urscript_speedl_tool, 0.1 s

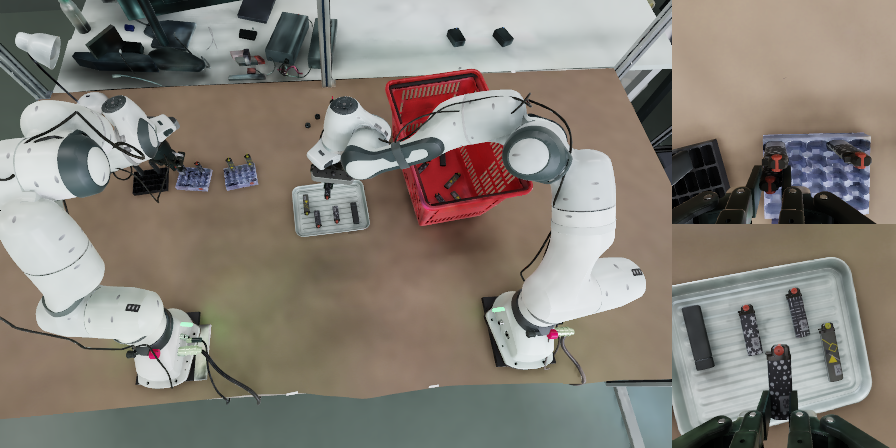R -38 1065 616, -16 98 -8, -99 -15 5, 19. L -578 1106 715, 7 99 7, 100 -7 -7, 20. Camera 1166, -1 91 41, 100 1 0

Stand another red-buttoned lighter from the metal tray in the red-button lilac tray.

speedl(in_tool([0.098, 0.177, -0.101, -0.52, 0.53, 0.87]), a=5) # right
rq_move(254) # right
speedl(in_tool([0.000, 0.003, 0.004, 0.00, 0.00, 0.00]), a=5) # left
rq_move(255) # left
